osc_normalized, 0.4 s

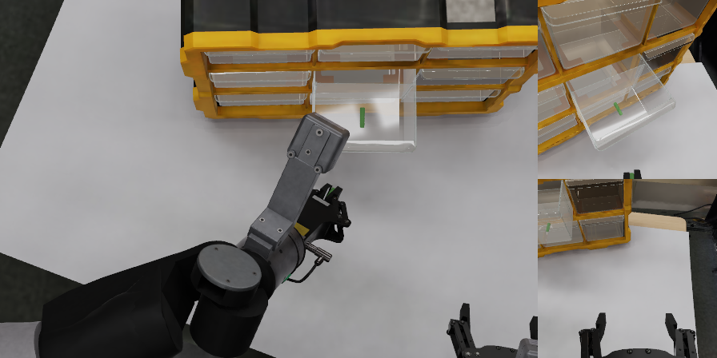R 251 -214 172, 79 13 -60, 16 -99 -1, 70. L 326 11 161, 59 -24 -77, -19 -97 15, 4. Camera 166 27 1127, 16 6 -99, 34 -94 0

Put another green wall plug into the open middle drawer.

[0.000, 0.000, 0.000, 0.000, 0.000, 0.000, -1.00, 0.287, -0.103, 0.358, -0.166, 0.101, 0.327, 1.00]
